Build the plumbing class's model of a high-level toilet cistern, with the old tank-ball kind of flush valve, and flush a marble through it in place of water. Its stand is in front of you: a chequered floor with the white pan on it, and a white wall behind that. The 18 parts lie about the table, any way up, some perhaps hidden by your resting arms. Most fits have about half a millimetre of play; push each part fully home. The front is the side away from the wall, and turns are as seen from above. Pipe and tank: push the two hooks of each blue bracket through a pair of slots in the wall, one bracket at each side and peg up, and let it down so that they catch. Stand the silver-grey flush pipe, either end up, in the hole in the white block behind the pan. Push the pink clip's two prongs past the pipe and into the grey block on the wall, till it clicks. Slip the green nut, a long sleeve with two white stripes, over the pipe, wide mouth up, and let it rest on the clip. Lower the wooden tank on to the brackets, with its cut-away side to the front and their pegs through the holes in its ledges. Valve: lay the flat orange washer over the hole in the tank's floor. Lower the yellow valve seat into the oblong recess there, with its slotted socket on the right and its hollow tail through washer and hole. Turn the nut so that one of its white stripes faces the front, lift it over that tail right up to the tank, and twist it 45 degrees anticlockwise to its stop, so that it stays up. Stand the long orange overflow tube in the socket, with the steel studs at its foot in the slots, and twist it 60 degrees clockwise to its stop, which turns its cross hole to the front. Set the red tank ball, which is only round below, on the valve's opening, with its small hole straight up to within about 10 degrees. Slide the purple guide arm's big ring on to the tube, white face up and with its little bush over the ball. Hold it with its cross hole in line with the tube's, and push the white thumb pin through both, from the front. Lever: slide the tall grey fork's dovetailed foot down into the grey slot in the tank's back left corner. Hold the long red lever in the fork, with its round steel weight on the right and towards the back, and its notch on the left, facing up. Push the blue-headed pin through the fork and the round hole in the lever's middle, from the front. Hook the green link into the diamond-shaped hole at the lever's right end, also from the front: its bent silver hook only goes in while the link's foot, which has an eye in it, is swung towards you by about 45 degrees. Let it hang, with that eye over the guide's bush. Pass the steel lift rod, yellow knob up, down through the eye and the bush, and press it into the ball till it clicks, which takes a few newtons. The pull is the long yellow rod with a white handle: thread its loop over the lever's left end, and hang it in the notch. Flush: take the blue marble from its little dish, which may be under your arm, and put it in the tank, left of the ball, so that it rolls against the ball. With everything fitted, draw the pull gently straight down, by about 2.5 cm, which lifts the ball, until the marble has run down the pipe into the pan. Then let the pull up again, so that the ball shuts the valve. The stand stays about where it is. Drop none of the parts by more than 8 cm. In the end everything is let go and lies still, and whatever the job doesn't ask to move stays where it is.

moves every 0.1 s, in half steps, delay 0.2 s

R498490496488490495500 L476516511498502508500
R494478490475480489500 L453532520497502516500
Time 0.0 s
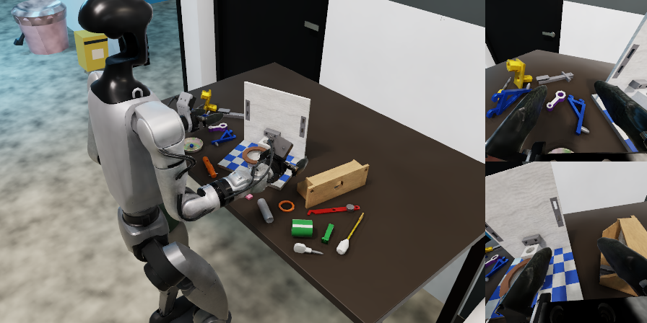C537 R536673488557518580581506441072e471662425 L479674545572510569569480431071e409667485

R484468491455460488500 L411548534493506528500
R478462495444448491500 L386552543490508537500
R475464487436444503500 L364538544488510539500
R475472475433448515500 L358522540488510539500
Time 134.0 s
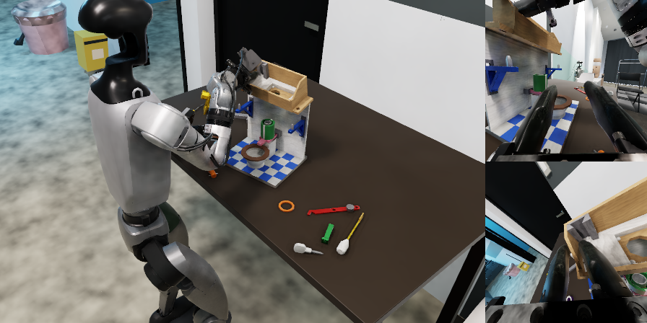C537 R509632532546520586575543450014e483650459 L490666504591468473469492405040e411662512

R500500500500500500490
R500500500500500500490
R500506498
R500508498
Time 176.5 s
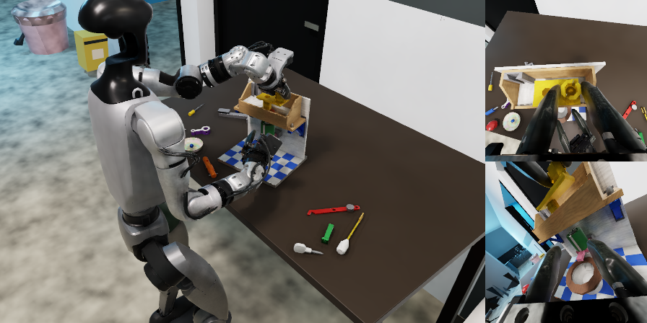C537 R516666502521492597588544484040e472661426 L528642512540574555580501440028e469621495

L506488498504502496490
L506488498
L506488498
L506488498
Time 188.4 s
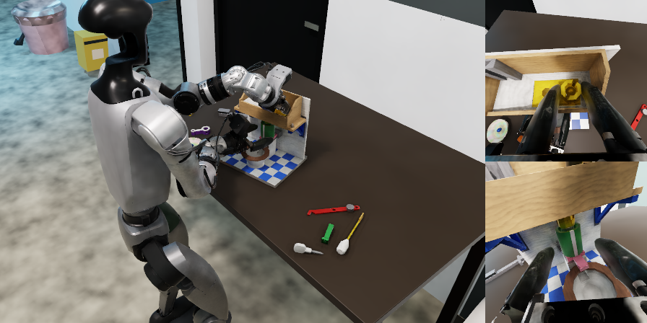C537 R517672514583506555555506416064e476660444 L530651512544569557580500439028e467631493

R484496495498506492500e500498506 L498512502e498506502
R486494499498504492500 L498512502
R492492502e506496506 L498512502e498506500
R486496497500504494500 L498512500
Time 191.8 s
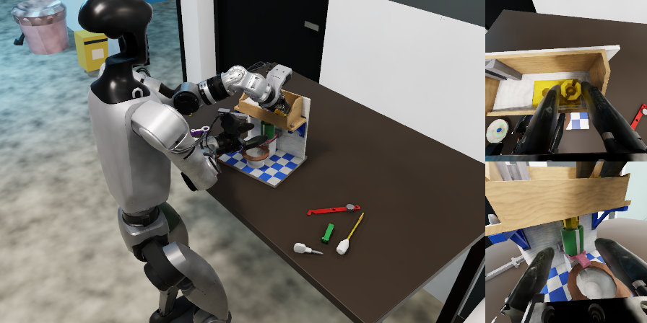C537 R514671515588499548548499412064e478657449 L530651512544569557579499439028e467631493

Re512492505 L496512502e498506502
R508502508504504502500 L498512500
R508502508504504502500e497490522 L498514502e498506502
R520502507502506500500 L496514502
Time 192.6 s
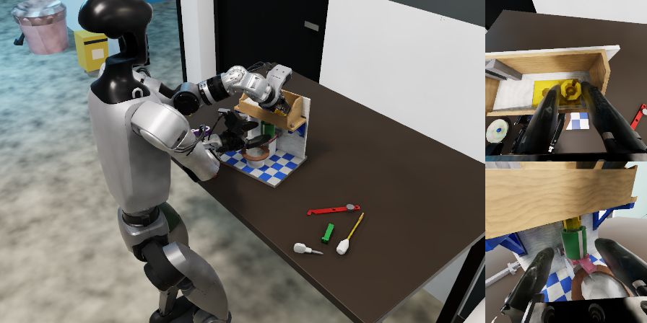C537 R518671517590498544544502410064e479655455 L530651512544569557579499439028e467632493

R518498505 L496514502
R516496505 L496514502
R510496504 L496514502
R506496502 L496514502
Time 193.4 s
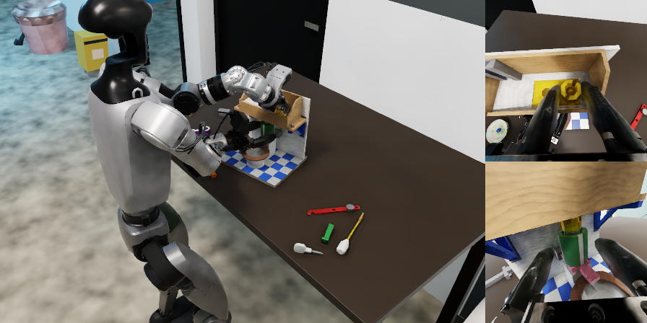C537 R521672518590498544544502410064e479653457 L530651512544569557579499439028e467632493

R502496500 L496514502
L496514502
L496514500
L496516502
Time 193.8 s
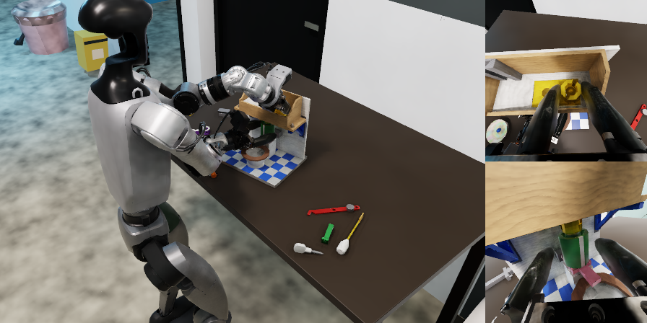C537 R521671518590498544544502410064e479653458 L530651512544569557579499439028e467632493

L496516502
R500500500500500500460 L498516502
R500500500500500500460 L498516502
R500500500500500500460 L496516502
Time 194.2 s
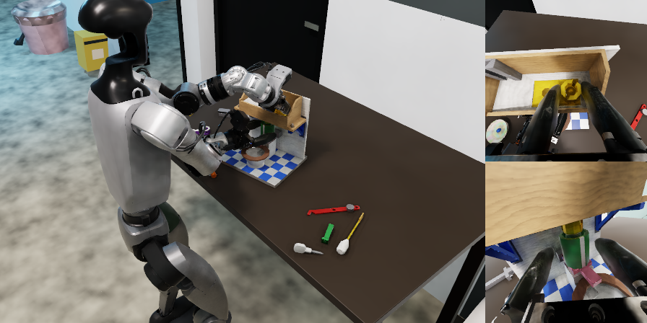C537 R521671518590498544544502410057e479653458 L530651512544569557579499439028e467632493

R500500500500500500461 L496514502
R500500500500500500461 L496514502
R500500500500500500461 L496514502
L496514502
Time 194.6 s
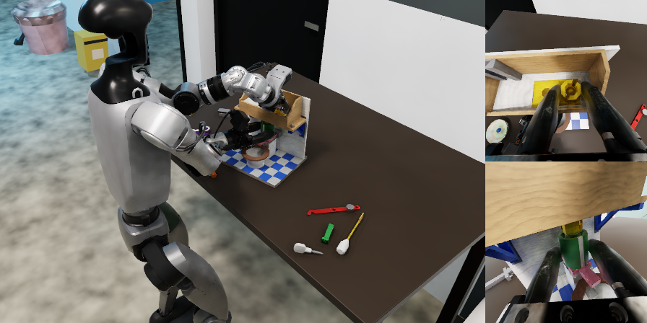C537 R521671518590498544544502410040e479653458 L530651512544569557579499439028e467632493

L496516502
L496516502
L496516502
L496516502
L496516502
L496516502
L496516502
R500496500 L496516502
R500490500500498500490 L496516502
R498486502 L496516502
R496484502500494502490 L496516502
R498484502 L496516502
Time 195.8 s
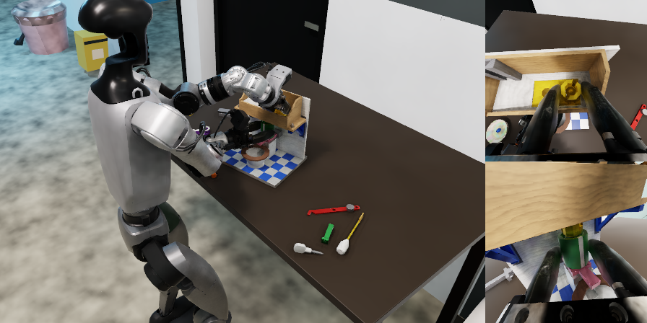C537 R522670518589498545545502411040e480653457 L530651512544569557579499439028e467632493

R496482504 L496516502
R498484502500498500490 L496516502
R498482502502496500490 L496516502
R498488502 L496516502
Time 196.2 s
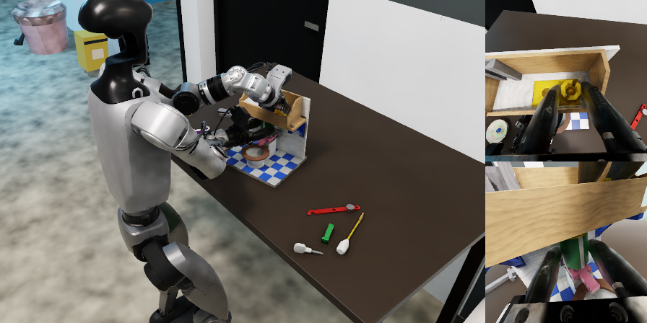C537 R521668518588498547547502412041e483653455 L530651512544569557579499439028e467632493

R498494502 L496516502
L496516502
L496518502
L496518502
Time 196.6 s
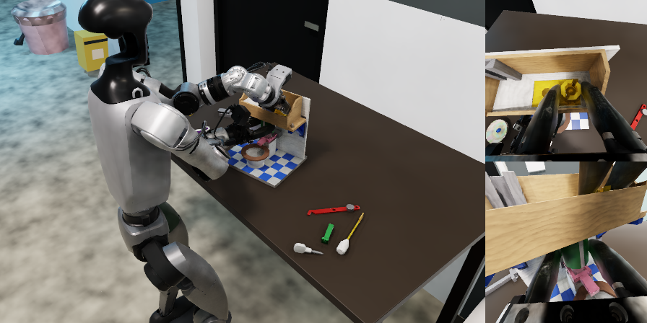C537 R521666518588498548548502412041e485652453 L530651512544569557579499439028e467632493

L496516502
L496516502
L496516502
L496516502
L496516502
R500498500500484500490 L496516502
R500500502500468500490 L496516502
R494502502500456500490 L496516502
R494502504500454502490 L496518502
R494502502500454502490 L496518502
R496502502500456502490 L496516502
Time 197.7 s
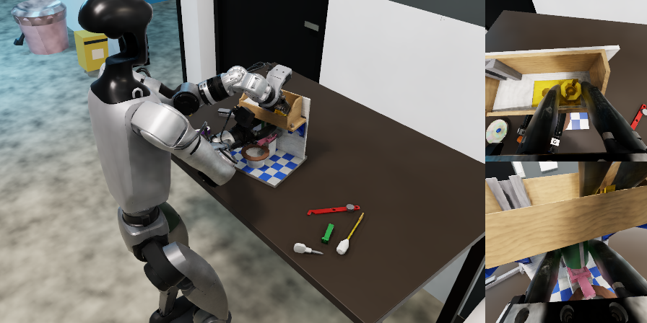C537 R522666519580498560560502420041e488652448 L530651512544569557579499439028e467632493

R496502502502456502490 L496516502
R496502500500454502490 L496518502
R498502502500454502490 L496518500
R500502500500456502490 L496516502
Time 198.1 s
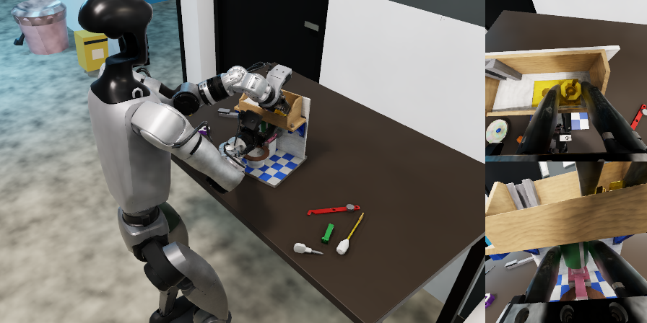C537 R521666519557498582582502443041e494650440 L530651512544569557579499439028e467632493

R500502500500456502490 L496516502
R500502500500456502490 L496516500
R502504500500472502490 L496516502
R502504498500486502490 L496516502
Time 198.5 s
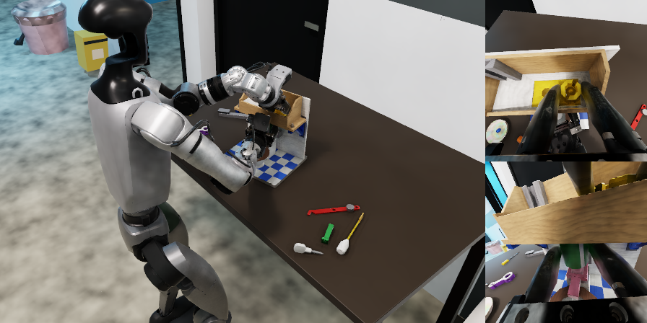C537 R520666519533498594594503467041e496648437 L530651512544569557579499439028e467632493

R502502498 L496516500
L496518502
L496518502
R502504498 L496518500
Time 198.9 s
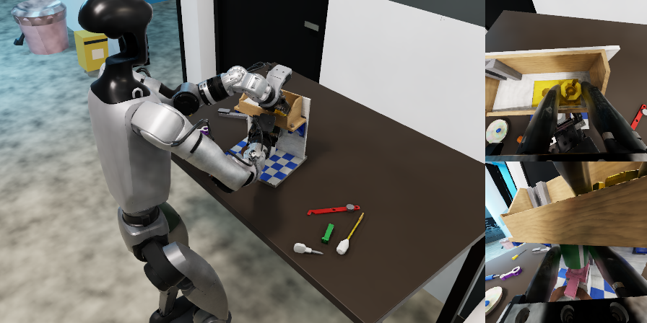C537 R520666519524498597597504476041e497647437 L530651512544569557579499439028e467632493

L496516502
L496516502
L496518500
L496518502
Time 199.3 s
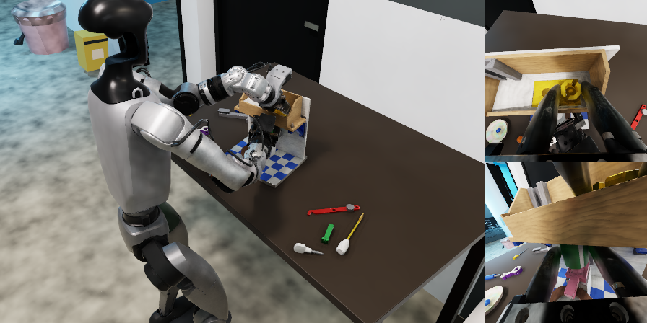C537 R520666519523498597597504477041e497647437 L530651512544569557580499439028e467632493

R500502498498502500530 L498516502498500504514
R500502498498502500530 L496516502498500504510
R502500498500502500525 L496516502498500504507
R504498498502502500506
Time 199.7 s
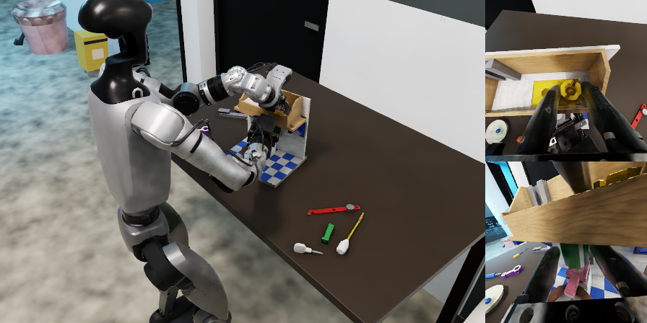C537 R520666519522499597597504478054e497647437 L530653512544570557579499439033e467632493

R504498498
hold
hold
hold
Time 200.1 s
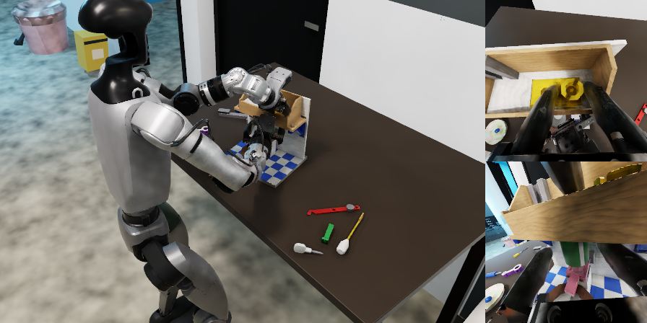C537 R520667519523499597597504477070e497647436 L530654513544570556579499439038e467632493

hold
R498498490 L496496494
R495498478 L491490488
R491498468 L489482486
R488500464 L491476480
R486500465 L491476478
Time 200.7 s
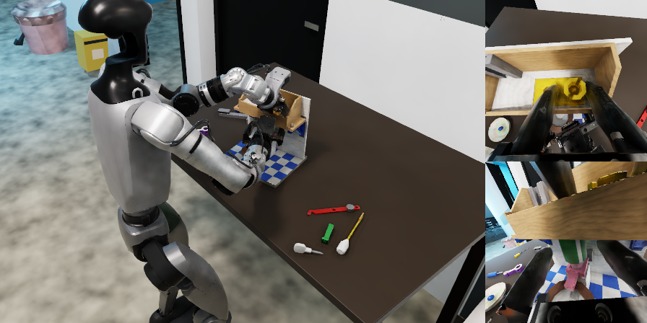C537 R520666516523499597597504477070e497647434 L528653513542570557580501440037e467633493

R486500465 L491474480
R479502471494488494500 L495480488e499498476
R469504475488478491500 L498486500
R441514483475460485500 L502492506
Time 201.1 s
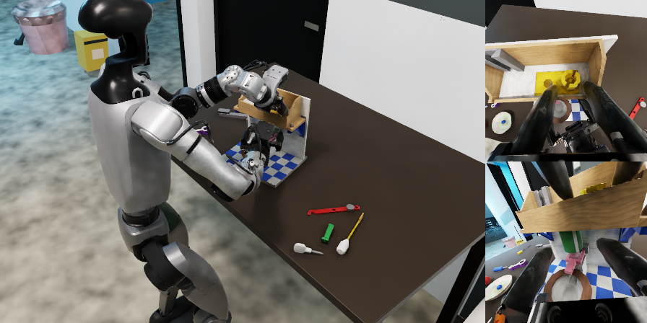C537 R518667510523499597597504477070e497646428 L526650508543572555579500439037e467634490

R417524488465448482500 L504490502
R399538488455444480500 L504490500
R391548487447444480500 L504492500
R397556481443452481500 L502494500e499496480
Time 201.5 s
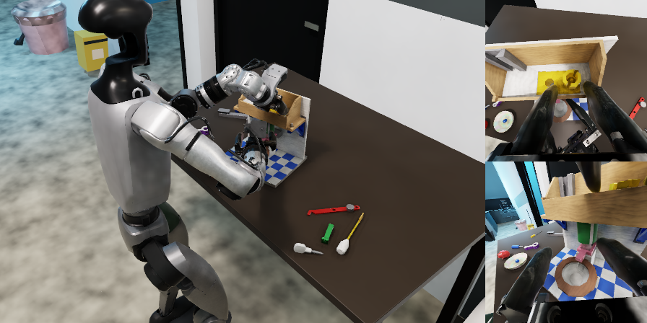C537 R509668507501512599600493500070e500640424 L526650509542572556580500440037e467633488

R409562470439460481500 Le499496478
R424562453437476485500 L498500504
R435558443437488489500 L498500506
R443552432442500503500e504484494
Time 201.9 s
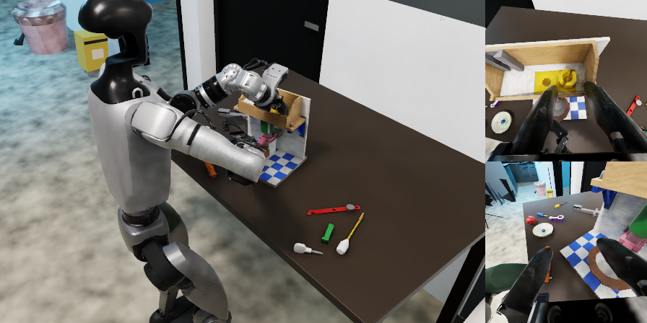C537 R491676504477544587594487532070e504632425 L526649508543571555579499439037e467633486

R449544426447508512500e499494488 L502502494
R468536461466510510500
R482530499486504503500 Le499496480
R494522510 Le499496480
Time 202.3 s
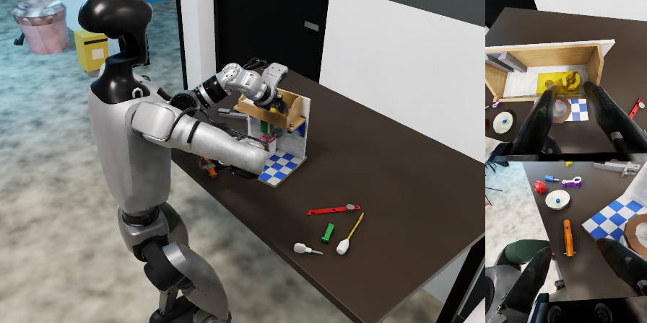C537 R481684494475569568593499536070e506628425 L526649509543571556580500440037e467633486

R506514504 L498500502
R504506498 L498502506
R502504496
R500504496 L500500496
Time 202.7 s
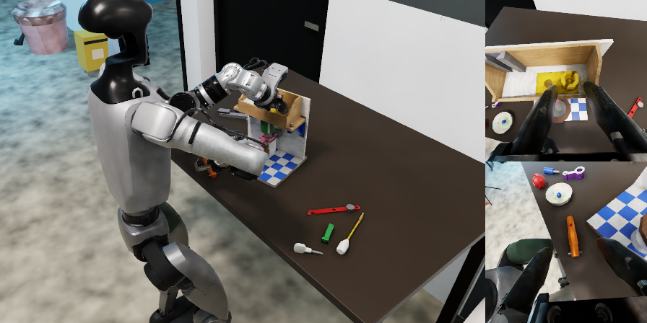C537 R480686495475571566594501535070e505631427 L526649509543571556579500439037e467632484

R500504496
R500504498
hold
hold
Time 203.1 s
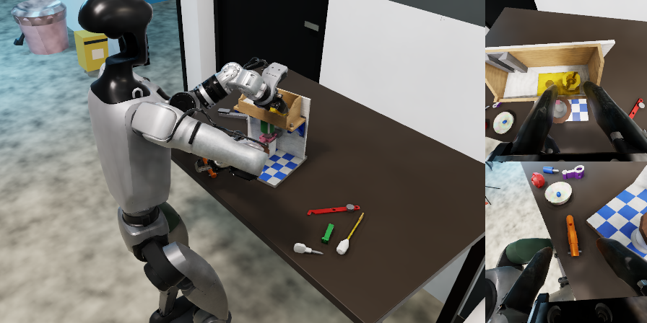C537 R480687494475571566594501535070e505631427 L526649509543571556580500440037e467632484

hold
hold
R497512514500500500473
R489522527500498498473
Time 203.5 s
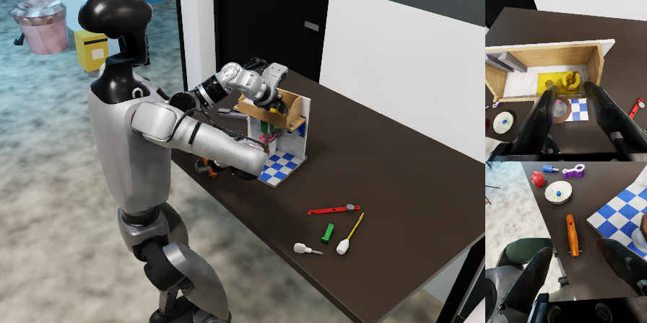C537 R480687494475571566594501535070e505631428 L526649509543571556580500439037e467632484

R489530533498500498485
R497532528
R499528522
R501524518
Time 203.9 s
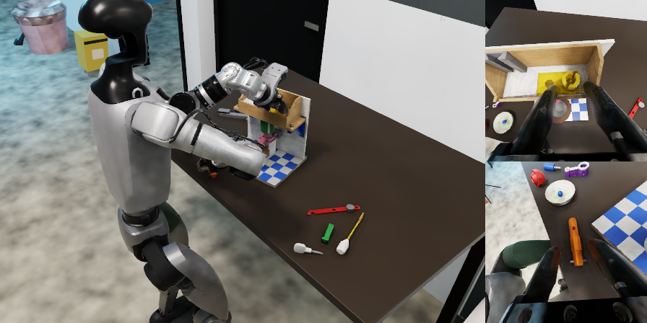C537 R477691499474571565593501536043e504635432 L526649509543571556580500439037e467632484

R501516514
R501510512
R500504508
R498500504
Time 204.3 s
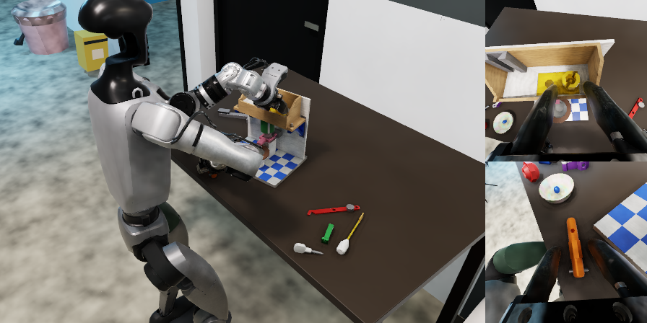C537 R477695502475572565594501535043e503638436 L526649509543571556580500439037e467632484

hold
hold
R496498502
R496498502
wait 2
R500500500502500500460
R500500500502500500460
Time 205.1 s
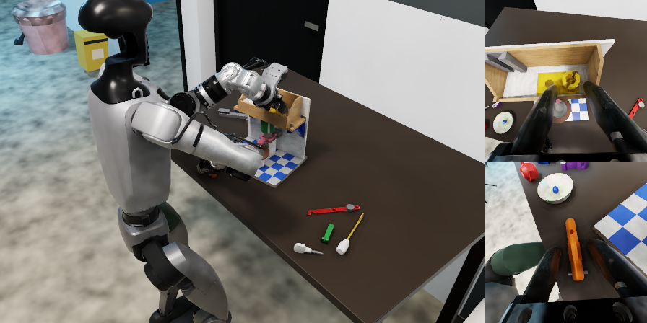C537 R477695502476572565594500535043e503638436 L526649509543571556579500439037e467632484

R500500500500500500472
R502500500500500500483
R502500500500500500483
R502500500500500500483
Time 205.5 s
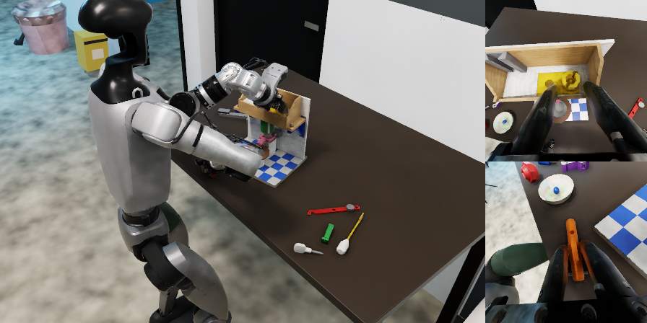C537 R477695503475571565594500535018e503638436 L526649509543571556580500439037e467632484

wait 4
R502488500 L500500500500500500505
R502476500 L500500500500500500505
R498450500 L501508514498500498500
R496428504 L501518528496500496500
R505440520514508497490 L504510552496500490500
R514460537528516495490 L507496574495500482500e502508534
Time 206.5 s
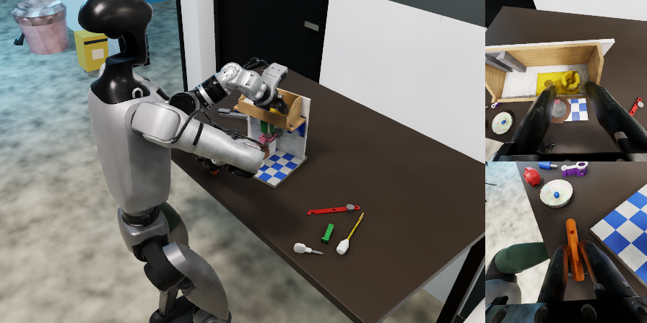C537 R478690502476572565594499535018e504636435 L526650509544571555579499439042e467633484

R546466544545532486490 L510478582495504474500e500508540
R572456545559542479490 L506468592497502470500
R583444518565540477490 L504452588502506466500
R582432496569534477490 L515440561502516458500
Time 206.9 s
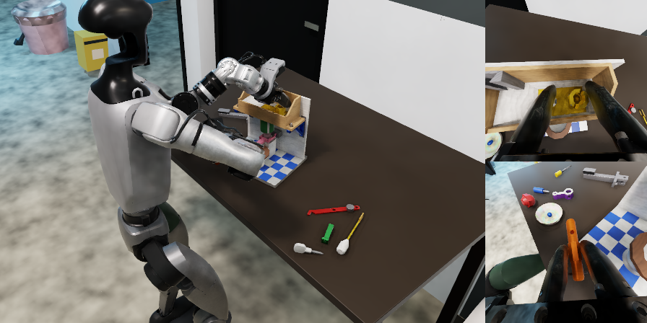C537 R482684507489561578597490522018e504636432 L529649520554568550576486436043e466635490

R562404491575522483490 L514412549508522448500
R540380500581510486490 L517390531511528441500
R538364496584510488490 L516380491515542437500
R541362484584516488490e471530479 L514376457519554435500
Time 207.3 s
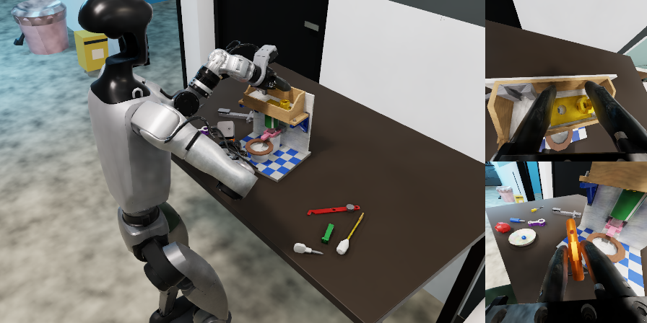C537 R495674506511527596597476495018e499641423 L531642530573554543563471428042e464638499

R545378470576522491490e469532483 L502404414520568447500
R546390460570524489490 L491416396520570451500
R546412452558526489490 L473442383518576459500
R540432444550526492490 L457462380520578465500
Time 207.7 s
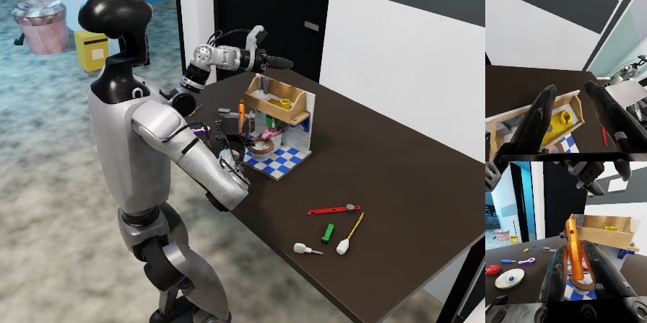C537 R503653504523481595594477473018e495645419 L532623524596520520526464410042e460642507

R532452447538526494490 L431494387519580475500
R526462451532524495490 L413520394517580483500
R518474461524518497490 L401550428514570497500
R513482469518512499490 L398564453512560505500
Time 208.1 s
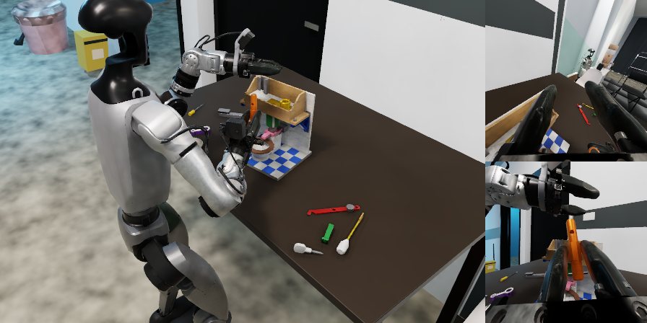C537 R510643495536455582586483453018e491648418 L524620504597503475476476406042e452648514

R505492482510506500490 L411564484507542512500
R502496492 L426556501505528514500
L470528497500514508500
L506508490
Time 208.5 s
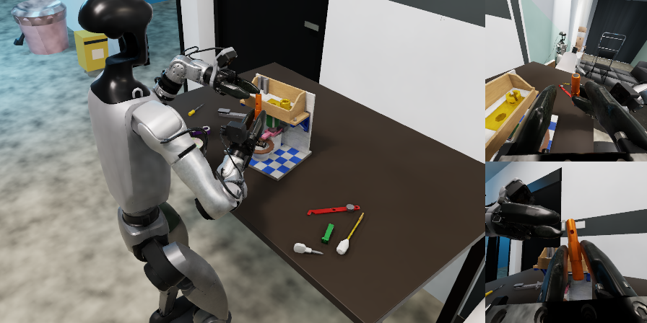C537 R512640491540447575583486445018e490649417 L508633497582512445448480417042e439652521

L518496491
L512496509498494498500
L505494516498494498500
L503490516498494496500
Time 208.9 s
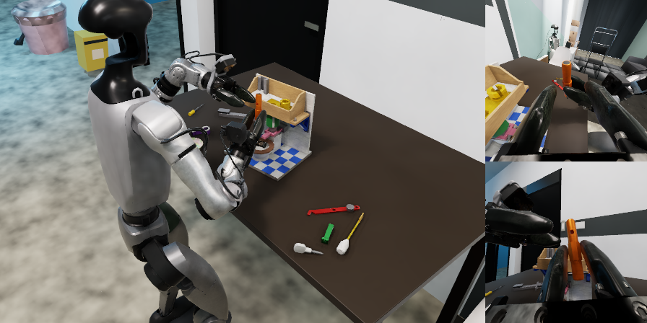C537 R512640490540447574582486445018e489650417 L506636493578515439443478421042e437653522

L503490514498494496500
L503490514498494496500
L503492512
L500496508
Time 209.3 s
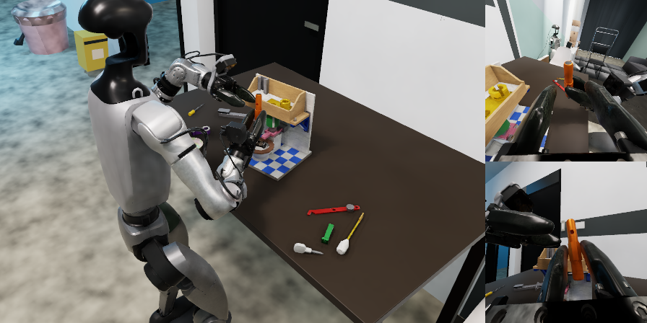C537 R512640490541446574582487445018e489650417 L507636494579515440443479420042e437653522

L500500504
hold
hold
hold
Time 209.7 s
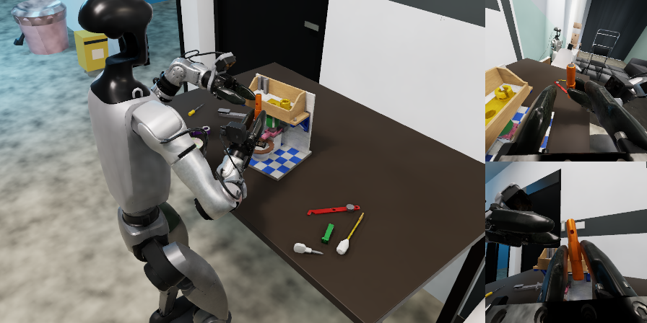C537 R512640490541446574582487445018e489650417 L507635495580513441444479420042e437653521

hold
L514496491500500498500
L527490481502500494500
L535494474
L535500472
L531504477
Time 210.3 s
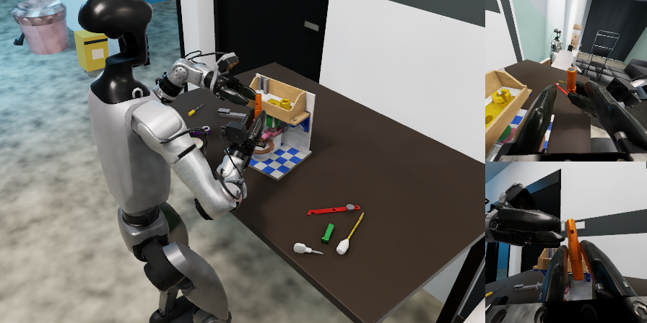C537 R512640490541446574582487445018e489650417 L510634493580512441444480420042e439653520

L527504479
L519502485
L513500487
L508498490
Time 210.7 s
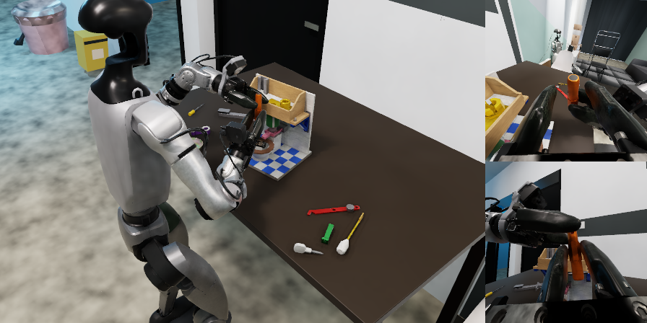C537 R512640490541446574582487445018e489650417 L515635490580512442444480419042e443652518

L504498494
L502496494
L502496494
L502496494
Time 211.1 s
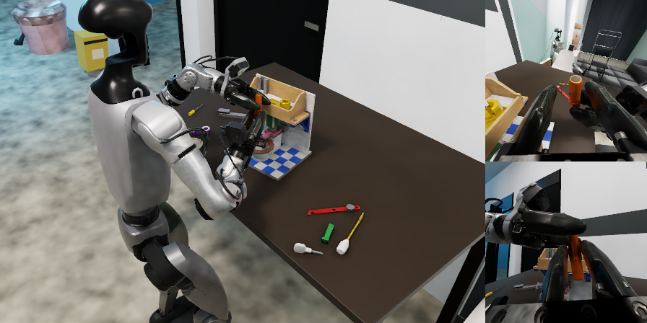C537 R512640490541446574582487445018e489650417 L516636489581513442445480419042e443652518

L502496494
L500496496
hold
hold
L500498498500500500460
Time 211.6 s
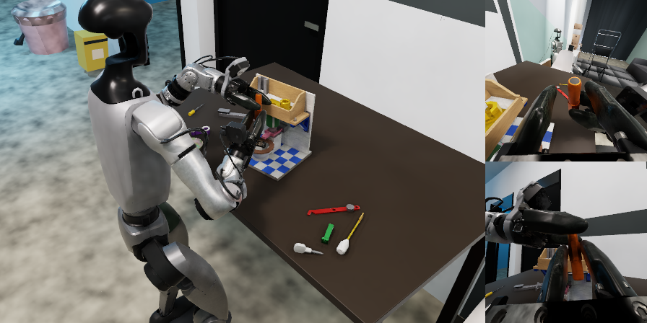C537 R512640490541446574582487445018e489650417 L516635489580512442445481419042e444652518

L500500498500500500460
L498500500500500500473
L500500502500500500485
L500500502500500500485
